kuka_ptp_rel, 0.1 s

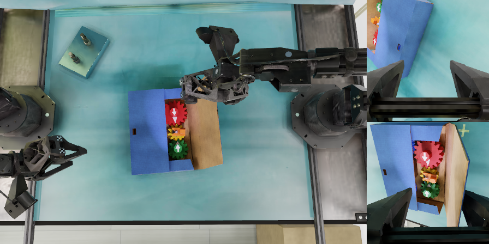R joints -4 -6 18 4 57 81, 11 -74 196, -3 34 -94, 6 -94 -34, 61. L joints -57 -32 54 42 55 -12, -132 246 159, 5 -61 -79, -40 71 -58, 64. Camera -160 -29 823, 18 0 -98, 0 -100 0

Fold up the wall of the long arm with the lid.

R: PTP_REL {A1 0.22, A2 1.74, A3 -2.14, A4 -0.12, A5 0.39, A6 0.31}
R: GRIP(60.6)
L: GRIP(63.8)
